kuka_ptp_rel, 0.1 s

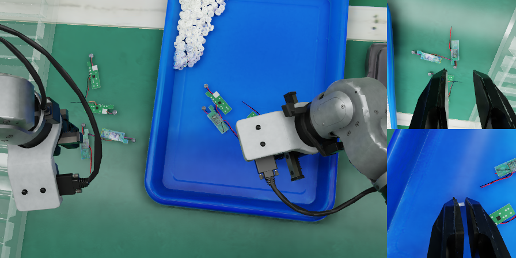R joints -71 -18 67 30 12 7 70, 238 52 20, -35 45 -82, 81 59 -2, 7. L joints -79 113 -87 -10 18 -58 -51, 153 285 87, -4 -3 -100, -44 90 0, 25. Camera 143 50 711, 13 14 -98, 36 -93 -8

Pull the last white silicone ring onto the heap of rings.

R: PTP_REL {A1 0.72, A2 1.00, A3 -2.39, A4 -1.63, A5 1.62, A6 6.31, A7 -4.94}
R: GRIP(1.6)
L: GRIP(24.6)
